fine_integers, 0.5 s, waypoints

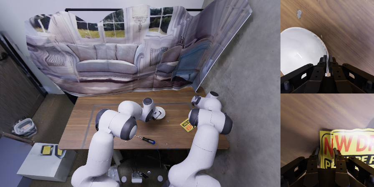R 600 -582 21, -1 3 -100, -55 83 2, 27. L 571 -111 63, 19 -22 -96, -62 73 -29, 5. Camera -112 29 1153, 67 -1 -74, -2 -100 0
59984,-58244,2150,-9046,30066,409,2728,57111,-11100,6311,-10419,28224,-4148,481

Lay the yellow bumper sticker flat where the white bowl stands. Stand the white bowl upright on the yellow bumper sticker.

59554,-57866,7227,-9032,30054,86,0,57221,-11184,13662,-10571,28246,-4180,0
